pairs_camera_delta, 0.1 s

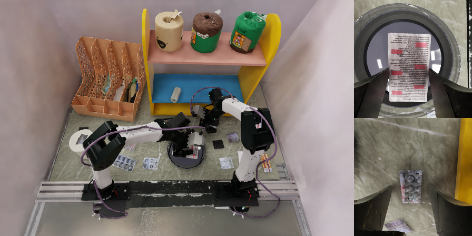R 176 48 1068, -37 44 82, 18 -83 53, 67. L 43 154 947, 59 50 64, -14 84 -53, 69. Camera 944, 4 -52 -85

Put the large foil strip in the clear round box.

R: rotation rx=+0.0 ry=-0.1 rz=+0.0 grip=-3 | L: position x=-1 y=+17 z=+29 rotation rx=-0.3 ry=-0.8 rz=+0.4 grip=-9
